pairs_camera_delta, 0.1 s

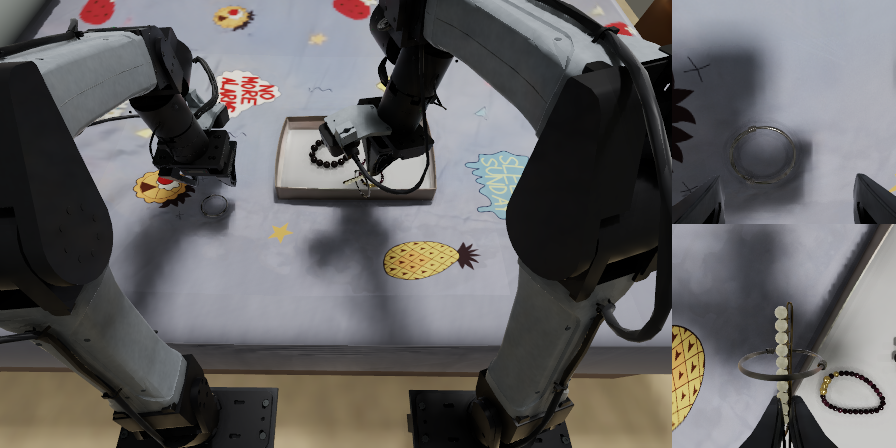R 59 -86 531, -24 58 78, -45 -78 44, 6. L -210 -77 595, 6 42 90, 100 3 -8, 64. Camera 564, 0 -50 -87

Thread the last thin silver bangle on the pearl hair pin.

R: position x=+0 y=+0 z=+0 grip=-5 | L: position x=-10 y=+20 z=+5 rotation rx=-5.2 ry=-1.8 rz=+1.0 grip=+1
